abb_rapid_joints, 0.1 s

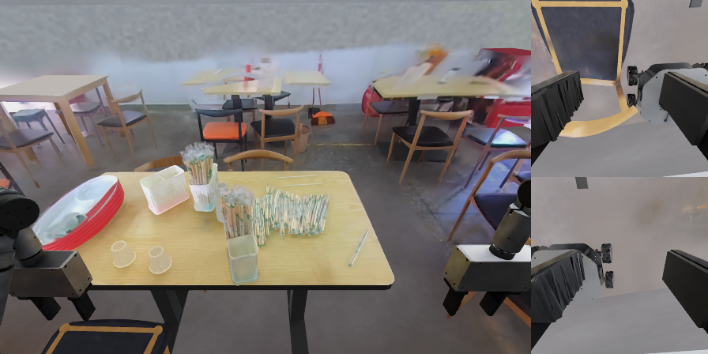R joints 125 -76 -53 -107 11 147 -8, 421 -451 105, -9 -1 -100, -2 -100 1, 72. L joints 48 91 -101 -112 -18 147 -25, 423 432 105, -8 -3 -100, -5 -100 3, 72. Base. Camera 121 -2 660, 83 0 -56, -1 -100 -1
T_ROB_R: MoveAbsJ [124.6,-75.6,-53.5,-106.7,10.7,146.7,-7.7], vmax, fine, tool0;
T_ROB_R: g_MoveTo 71.9;
T_ROB_L: MoveAbsJ [48.1,91.0,-101.0,-112.1,-17.9,146.9,-24.7], vmax, fine, tool0;
T_ROB_L: g_MoveTo 71.9;
Set_base [0.0,0.0,0.0];

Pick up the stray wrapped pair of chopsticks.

Set_base [9.9,0.3,0.0];
